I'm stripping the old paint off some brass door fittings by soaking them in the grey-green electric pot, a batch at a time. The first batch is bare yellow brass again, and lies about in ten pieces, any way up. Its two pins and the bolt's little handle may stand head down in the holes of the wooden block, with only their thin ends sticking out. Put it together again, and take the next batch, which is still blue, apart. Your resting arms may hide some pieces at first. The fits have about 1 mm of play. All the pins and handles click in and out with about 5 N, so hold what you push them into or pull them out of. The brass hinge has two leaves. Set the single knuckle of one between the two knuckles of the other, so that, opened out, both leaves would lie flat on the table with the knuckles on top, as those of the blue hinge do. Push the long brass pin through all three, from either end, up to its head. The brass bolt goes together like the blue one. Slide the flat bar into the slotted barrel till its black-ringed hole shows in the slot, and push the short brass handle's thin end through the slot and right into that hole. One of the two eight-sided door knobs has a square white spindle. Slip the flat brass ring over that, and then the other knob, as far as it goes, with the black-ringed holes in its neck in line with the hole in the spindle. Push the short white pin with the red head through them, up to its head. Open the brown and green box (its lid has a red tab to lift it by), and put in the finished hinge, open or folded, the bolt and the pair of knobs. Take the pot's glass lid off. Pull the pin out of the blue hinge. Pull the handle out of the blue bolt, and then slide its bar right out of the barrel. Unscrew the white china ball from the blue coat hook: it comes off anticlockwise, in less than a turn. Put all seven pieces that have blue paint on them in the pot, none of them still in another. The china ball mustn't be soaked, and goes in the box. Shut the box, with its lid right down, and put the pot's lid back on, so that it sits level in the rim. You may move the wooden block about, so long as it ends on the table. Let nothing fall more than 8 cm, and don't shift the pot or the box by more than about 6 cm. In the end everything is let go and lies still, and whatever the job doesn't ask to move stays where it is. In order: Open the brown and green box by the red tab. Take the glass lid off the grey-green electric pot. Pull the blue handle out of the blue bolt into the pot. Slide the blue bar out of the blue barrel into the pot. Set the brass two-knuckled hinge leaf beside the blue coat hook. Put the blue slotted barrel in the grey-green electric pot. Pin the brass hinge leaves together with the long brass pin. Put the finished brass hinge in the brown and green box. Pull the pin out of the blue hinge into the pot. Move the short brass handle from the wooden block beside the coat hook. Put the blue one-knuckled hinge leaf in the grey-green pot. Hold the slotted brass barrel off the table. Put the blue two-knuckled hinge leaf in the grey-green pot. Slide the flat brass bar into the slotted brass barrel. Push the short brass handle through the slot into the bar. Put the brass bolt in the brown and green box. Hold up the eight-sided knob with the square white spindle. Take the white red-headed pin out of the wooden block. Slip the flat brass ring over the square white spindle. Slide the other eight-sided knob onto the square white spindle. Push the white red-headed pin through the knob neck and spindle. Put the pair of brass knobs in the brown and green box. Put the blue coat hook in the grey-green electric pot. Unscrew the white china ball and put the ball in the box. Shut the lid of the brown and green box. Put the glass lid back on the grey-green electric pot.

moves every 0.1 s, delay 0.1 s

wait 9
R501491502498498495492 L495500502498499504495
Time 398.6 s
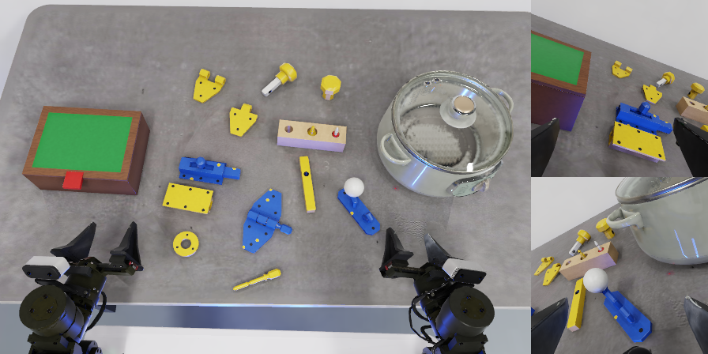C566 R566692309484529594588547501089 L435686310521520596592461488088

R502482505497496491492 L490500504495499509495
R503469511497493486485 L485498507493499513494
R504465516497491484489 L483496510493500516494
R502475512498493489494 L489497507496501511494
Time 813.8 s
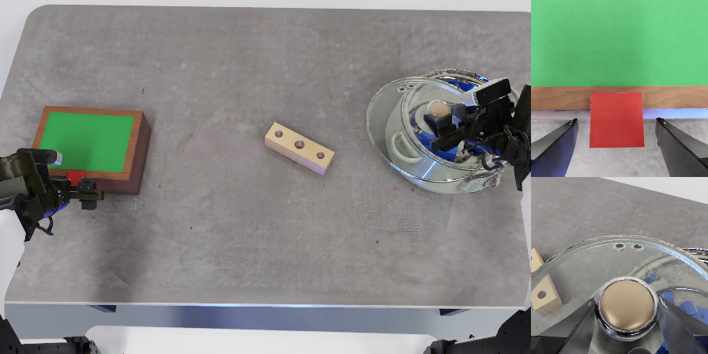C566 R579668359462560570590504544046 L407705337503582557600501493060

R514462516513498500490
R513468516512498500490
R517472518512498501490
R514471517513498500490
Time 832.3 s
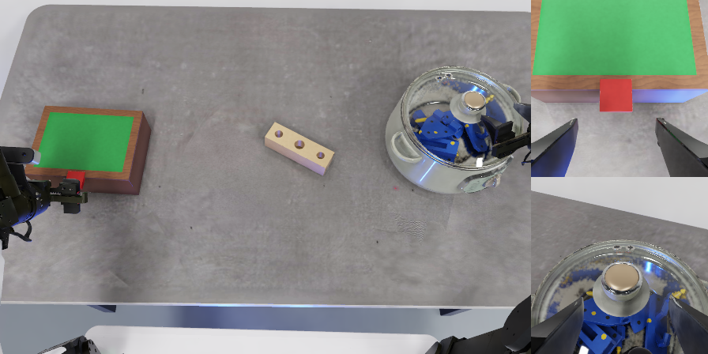C566 R605665357469549581593499536065 L406690329503582557600500494060

R498496500
R498496500
R499496500
R499497500
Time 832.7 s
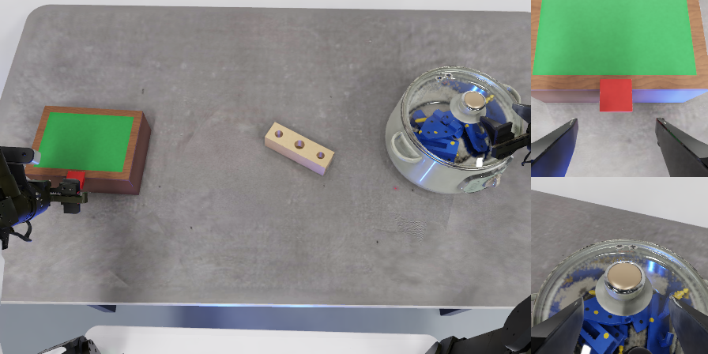C566 R604665357468549581593500537065 L406690329503582557600500494060

R500497500
hold
hold
hold
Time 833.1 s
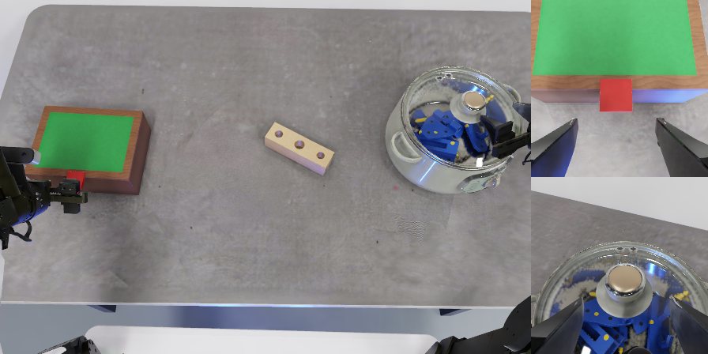C566 R604665357467549581593499538065 L406690329503582557600500494060

hold
hold
hold
hold
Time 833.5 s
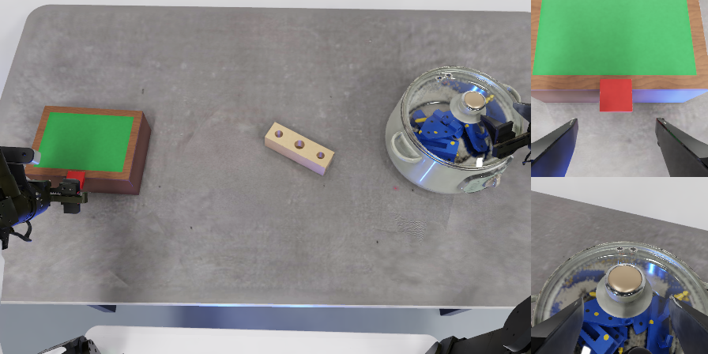C566 R604665357467549581593499538065 L406690329503582557600500494060

hold
hold
hold
hold
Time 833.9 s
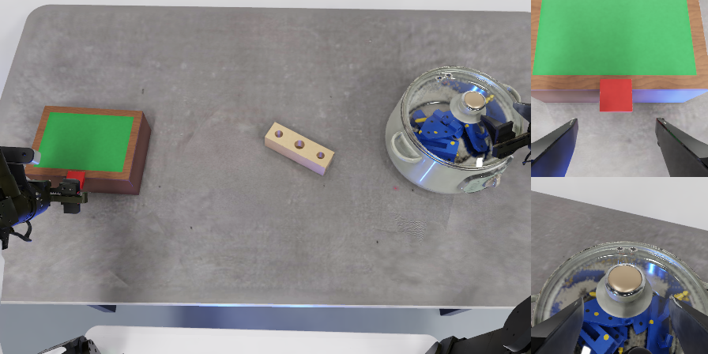C566 R604665357467549581593499538065 L406690329503582557600500494060

hold
hold
hold
hold
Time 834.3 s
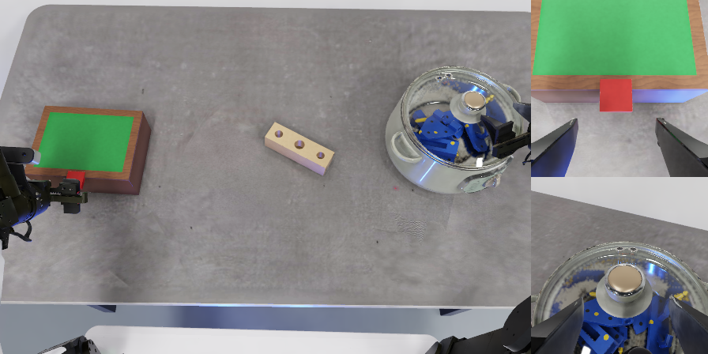C566 R604665357467549581593499538065 L406690329503582557600500494060

done
